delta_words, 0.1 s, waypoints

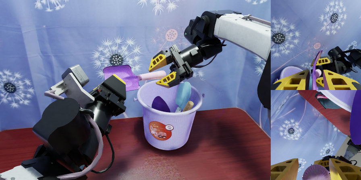R 60 290 549, -88 44 -19, 44 57 -69, 38. L -52 244 433, 25 -28 93, 62 -69 -37, 15. Camera 563, 0 53 85, 100 0 0

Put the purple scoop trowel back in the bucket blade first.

R down 2 near 2 tipaway 0 close 38 L left 2 up 2 tipaway 0 close 15
